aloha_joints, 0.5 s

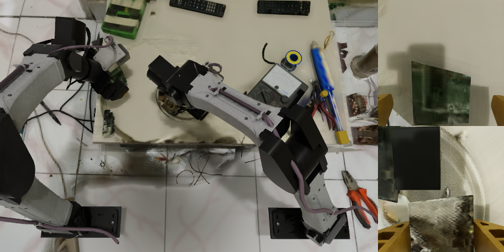R joints 48 133 108 -64 17 89, 339 -3 28, 23 -17 -96, -65 -76 -2, 50. L joints -3 109 74 -38 17 43, 406 240 51, 27 -30 -92, -75 -66 0, 88. Camera 83 16 743, 25 0 -97, 1 -100 0
[-0.060, 1.901, 1.289, -0.663, 0.301, 0.746, 0.94, 0.837, 2.319, 1.890, -1.115, 0.303, 1.555, 0.53]

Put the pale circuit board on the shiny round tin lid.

[-0.064, 1.932, 1.274, -0.618, 0.300, 0.740, 0.94, 0.835, 2.336, 1.867, -1.093, 0.301, 1.555, 0.08]
